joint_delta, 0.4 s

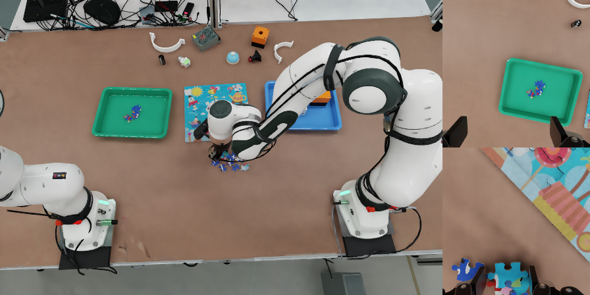R joints 40 34 26 -120 -27 149 38, 213 1 14, -1 0 -100, 74 -67 0, 50. L joints 3 -3 -9 -91 2 87 -12, 530 491 506, 0 4 -100, 10 -99 -4, 90. Camera -233 9 1076, 41 0 -91, -4 -100 -1

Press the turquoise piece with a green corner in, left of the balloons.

R501501499502498500502482
